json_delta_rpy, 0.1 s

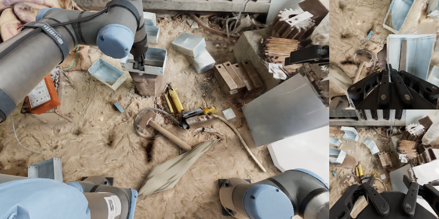R 372 -365 429, 49 1 -87, 0 -100 -1, 87. L 505 110 230, 2 0 -100, 99 -13 2, 4. Camera 85 9 754, 40 0 -92, 1 -100 0

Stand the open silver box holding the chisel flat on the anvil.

{"left": {"position": {"x": 0.0, "y": 0.0, "z": -0.6}, "grip": 0.00}}
